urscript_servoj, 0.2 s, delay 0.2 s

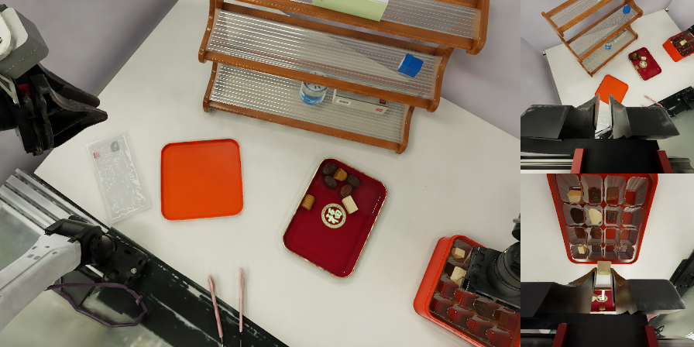R joints 1 107 90 -72 22 84, 345 -341 120, 0 -37 -93, -100 -8 4, 26. L joints 15 54 88 -71 36 24, 207 283 372, 80 -36 -48, -40 -92 1, 20. Camera 150 -1 762, 24 14 -96, 53 -85 1
servoj([0.0116, 1.8732, 1.5680, -1.2646, 0.3856, 1.4577]) # right
rq_move(179) # right
servoj([0.2652, 0.9410, 1.5351, -1.2449, 0.6324, 0.4179]) # left
rq_move(196) # left

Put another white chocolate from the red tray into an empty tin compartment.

servoj([-0.1582, 1.8206, 1.4178, -1.0921, 0.3767, 1.3098]) # right
rq_move(197) # right
rq_move(197) # left
